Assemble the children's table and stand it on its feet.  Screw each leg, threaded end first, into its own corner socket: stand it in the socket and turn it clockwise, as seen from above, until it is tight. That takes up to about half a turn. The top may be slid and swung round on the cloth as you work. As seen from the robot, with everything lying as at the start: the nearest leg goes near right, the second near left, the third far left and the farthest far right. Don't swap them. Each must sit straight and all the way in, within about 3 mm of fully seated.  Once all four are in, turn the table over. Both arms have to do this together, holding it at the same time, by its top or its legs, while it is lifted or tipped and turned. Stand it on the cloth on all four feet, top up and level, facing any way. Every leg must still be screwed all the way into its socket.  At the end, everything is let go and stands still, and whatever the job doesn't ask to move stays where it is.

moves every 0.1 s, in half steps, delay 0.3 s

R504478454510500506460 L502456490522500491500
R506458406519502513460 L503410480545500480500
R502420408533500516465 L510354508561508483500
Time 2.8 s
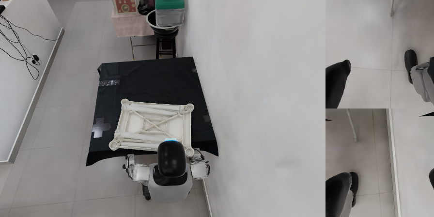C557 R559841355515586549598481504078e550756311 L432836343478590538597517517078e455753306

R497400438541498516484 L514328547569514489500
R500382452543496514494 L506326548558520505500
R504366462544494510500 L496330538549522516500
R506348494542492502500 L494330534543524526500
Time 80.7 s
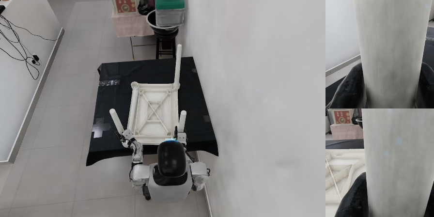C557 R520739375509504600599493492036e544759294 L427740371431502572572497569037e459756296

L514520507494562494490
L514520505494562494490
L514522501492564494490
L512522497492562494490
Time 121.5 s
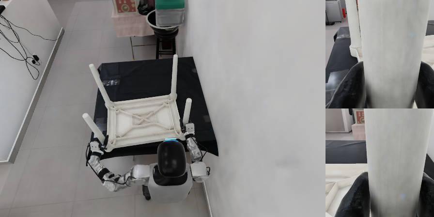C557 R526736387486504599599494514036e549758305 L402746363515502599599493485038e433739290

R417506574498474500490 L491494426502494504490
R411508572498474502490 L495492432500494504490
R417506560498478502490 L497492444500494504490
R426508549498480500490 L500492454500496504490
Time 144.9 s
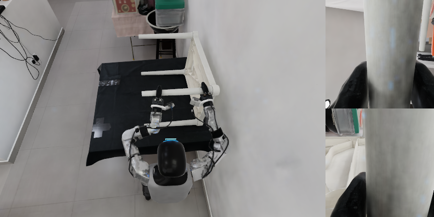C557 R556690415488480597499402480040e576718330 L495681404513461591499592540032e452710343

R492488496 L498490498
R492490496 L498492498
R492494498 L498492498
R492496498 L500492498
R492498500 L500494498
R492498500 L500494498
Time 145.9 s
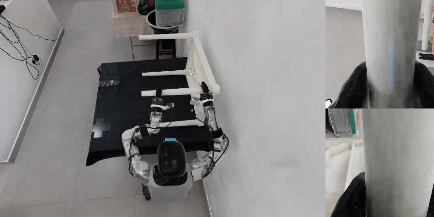C557 R556688415487478597499403478040e576718330 L495680404513460591499592540032e452710343

R470504505500498494490 L476510501502500494490
R444506509500496490490 L450524502502498490490
R425506511499496484490 L430532499501498484490
R429506511499500482490 L434536497497502482490
R423486513499500478490 L432522495497502476490
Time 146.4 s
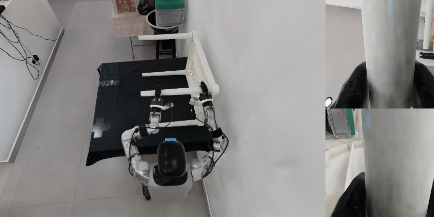C557 R552688415485477596498403477040e575718331 L491681405510459590499591542032e451711342

R417464516501498474490 L428508493497500472490
R423452521501496470490 L438506491497496470490
R435456525501494470490 L454510492495496470490
R443462527501494470490 L466518492495496470490
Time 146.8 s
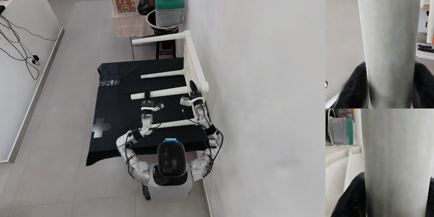C557 R537684416478478595488404475040e570715337 L476685405501457590508590543031e444717337

R445466528503492470490 L470524491495496468490
R445474526503492470490 L476530489497496468490
R445480524503490470490 L481534487495496468490
R443486519503490470490 L483540485495494468490
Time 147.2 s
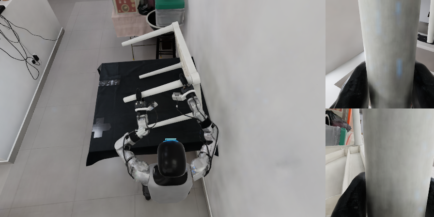C557 R524673418467479592474409469040e562706343 L465684403487455589520586546031e442721335

R441492515503490470490 L483546483495494468490
R438498509503490470490 L483550479497494470490
R436504507503490470490 L483552479497496470490
R432508501503492470490 L481556477497498470490
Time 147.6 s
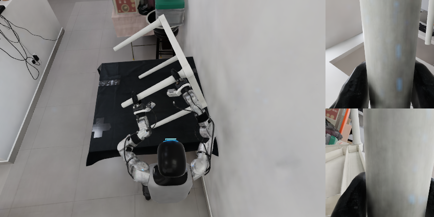C557 R514665420455480587462416461040e555697345 L459687400472456585531580551031e445726335

R428512497503492470490 L481560477497498470490
R426520493503494472490 L479564475499500470490
R424524491503496472490 L479566475499500470490
R423530486505498472490 L481570475499502470490e532562453
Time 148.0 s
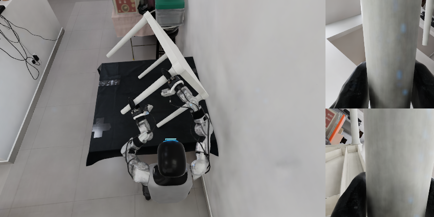C557 R501661418443483581452427451040e548691345 L454693395459459581541571557031e449734332

R427532485505498472490 L483572475499502470490e536560450
R427540483505498474490 L485574475501502472490
R429544485505500474490 L487574479503504472490
R426550489505500474490 L491580486503506470490
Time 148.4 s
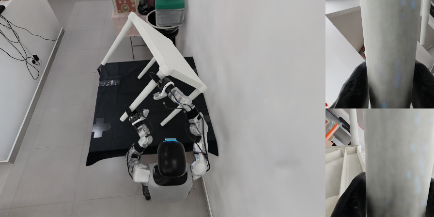C557 R486660412434488575445439442040e541687344 L447701389447463576549560563031e453743326

R428556493507502474490 L492584490503506470490
R432564495507502474490 L498588494503506470490
R438568495507502474490 L502590496503508470490
R440574495507504474490 L506594496505508470490
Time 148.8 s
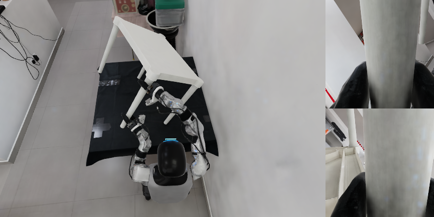C557 R472664405427494568442453434040e535686343 L441712383438468571554547569031e459751316

R442580495507504474490 L508598498505510470490
R444584495509504474490 L512600499507510470490
R448588496509506476490 L516600501507512470490
R474566509505510486490e478526505 L522572505503512478490e507504480
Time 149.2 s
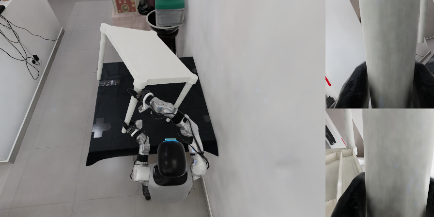C557 R458671398422500563441469426040e529687343 L437725380430473566557534575031e464755308

R477568511505510486490 L524572507503514478490
R491552520500512492490e486522505 L528552511501514484490e498502490
R481568513503510486490 L526570507503514480490
R474588503507510484490 L530590507507514476490
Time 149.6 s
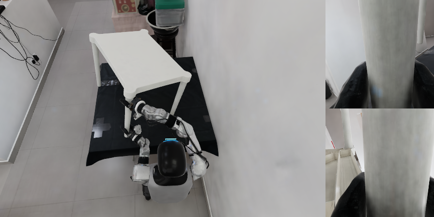C557 R447680392419506558442483420040e524689342 L435738378425478562559521578031e466756304

R486574509505510488490e484532505 L530574507505514480490e502500496
R484582505509510488490 L530582505507512480490
R486582503508510490490 L532582507507514480490
R495564512506514494490e490530504 L530564505505512484490e502498508
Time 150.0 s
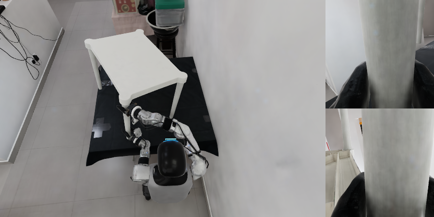C557 R441690388418511555444493418040e521692342 L434749377423481560560511580031e466756304

R498560510506512494490 L530560505505512486490
R501552514504514498490 L530548507502514490490
R503548516504514500490 L528546505502514490490
R509534522500516500490 L526532505498514494490
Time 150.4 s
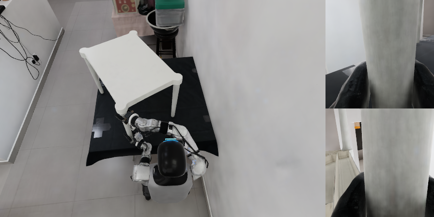C557 R436700383417515553446502416040e519696343 L435760376421485559559501580032e467756306

R511534525496516498490 L524530505492512494490
R511536525496516498490 L524528505490512496490
R511534527496516498490 L524528505490512496490
R511534525496516498490 L524528505488512495490
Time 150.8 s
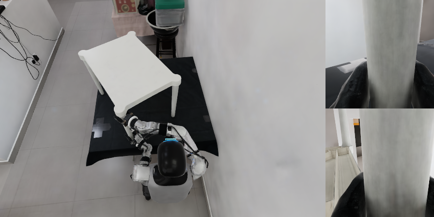C557 R435702381416512554447505416040e518698343 L435762376421482559560494579031e467755309

R511536527494514498490 L524528505488512495490
R509534520494512496490 L524528505488510495490
R507534516494508494490 L524530505488510495490
R509530516494508494490 L524528505488510495490
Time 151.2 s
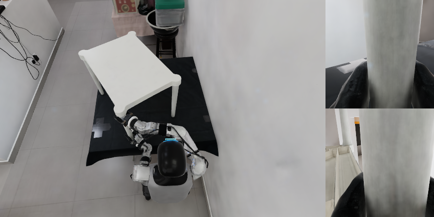C557 R435702382417510555446505416040e518698343 L435762376421481559561493579031e467755309

R509530514494506494490 L526528503488512493490
R509530514494506494490 L526528503488512493490
R509530514494506494490 L524530503488512495490
R509530514494506494490 L524530503488510495490
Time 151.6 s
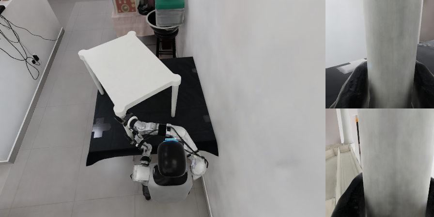C557 R435701382417509556445505417040e517699343 L435762376421481559561493579031e467755309

R509528512494506494490 L526530503488510495490
R509530514494506494490 L526528505488510495490
R509530514494506494490 L526528505488512495490
R509530514494506494490 L526528503488512493490
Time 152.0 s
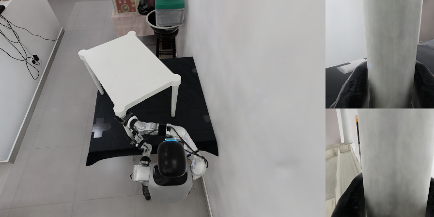C557 R435701382417509556445505417040e517699343 L435762376421481559561493579031e467755309

R509530514494506494490 L526528503488512493490
R509530512494506494490 L524530503488512495490
R509530514494506494490 L524530503488510495490
R509530512494506494490 L524530503488510495490
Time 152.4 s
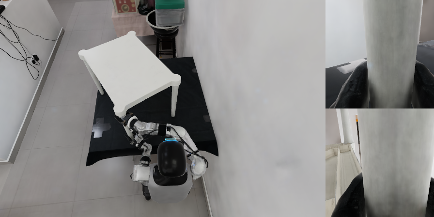C557 R435701382417509556444505417040e517699343 L435762376421481559561493579031e467755309

R509530514494506494490 L524528503488510495537
R509530514494506494490 L526528503488510493537
R509530514494508494490 L522522501492508494530
R509530514494506494490 L514506501500506496510
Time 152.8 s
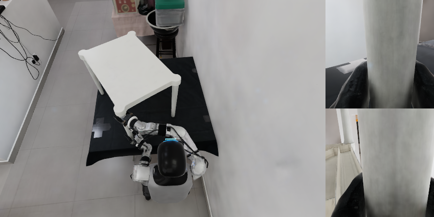C557 R435701382417509556444505417040e517699343 L436763376422482560561495579034e467755309

R508530510494490492490 L523500485500528498500
R504530506494474492490 L530494465500546498500
R502530502494462492490 L534486455502550498500
R502530500494460494490 L538480462506546498500
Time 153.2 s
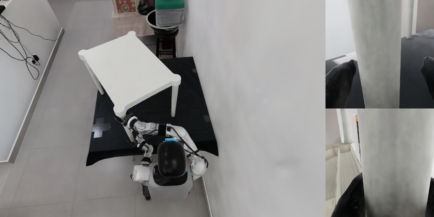C557 R435701382417508555445505417040e518699343 L438767376424487564565498576067e467756306

R502528500496458494490 L536486460504536498500
R504526500496458494490 L532490453504530496500
R506524506496474494490 L530494449504526496500
R508522510496492494490 L528494447504526498500
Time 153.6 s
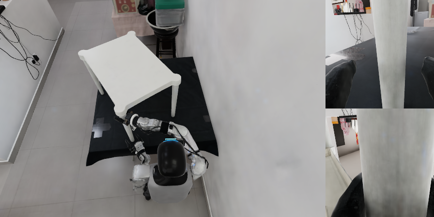C557 R433702380407510535465504406040e520699344 L443767368444489582583499556067e463756291

R509520514496502494535 L518496467504516498500
R509520514496504494536 L509494486502508498500
R509514516498504498530 L502498496
R507492516502506504511 L500500496
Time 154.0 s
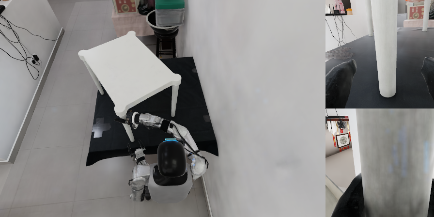C557 R431704379402511519481504402042e520700344 L447767360458488590591498542067e460754281

R534492504502514504500 L498504494
R559494489502522502500 L496504494
R570496461500522502500 L498504496
R564494447498520502500
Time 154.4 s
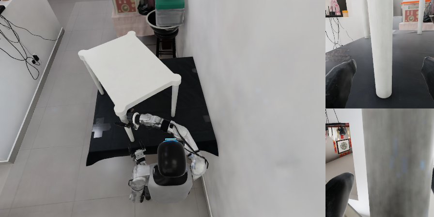C557 R433707380403514521480503402074e522700345 L448766359460487591592497540067e460753280

R566490447498520502500
R568490449498520502500
R542492462498512504500
R515492475
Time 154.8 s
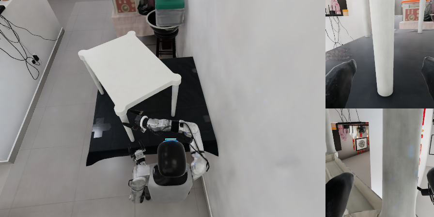C557 R447707378408515537464505407074e535699348 L448766359460487591591497540067e460753279

R498492490
R500490496
R500490498
R498492498
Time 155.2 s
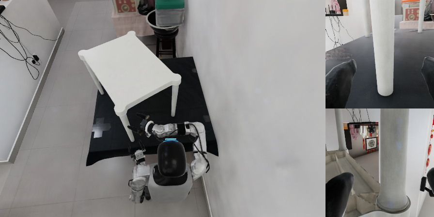C557 R454707373411515543457506410074e541699348 L448766358460488591591497540067e460753279

R500494500
hold
hold
hold
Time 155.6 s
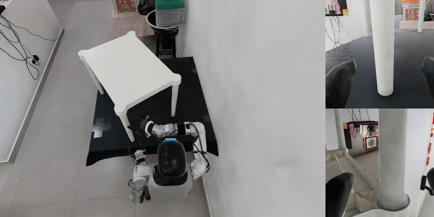C557 R454706372411514543457505410074e541699348 L448766358460488591591497540067e460753279

hold
hold
hold
hold
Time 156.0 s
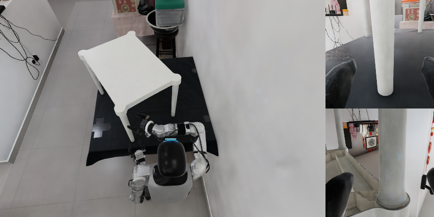C557 R454706372411514543457504410074e542699348 L448766358460488591591497540067e460753279

hold
hold
hold
hold
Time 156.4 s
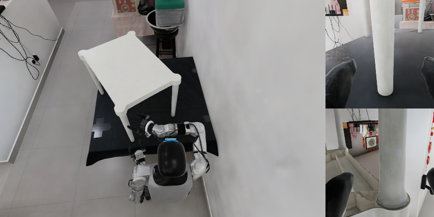C557 R454706372411514543457504410074e542699348 L448766358460488591591497540067e460753279

hold
hold
hold
hold
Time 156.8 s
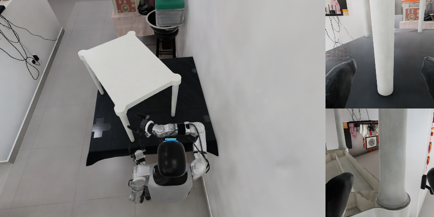C557 R454706372411514543457504410074e542699348 L448766358460488591591497540067e460753279

done
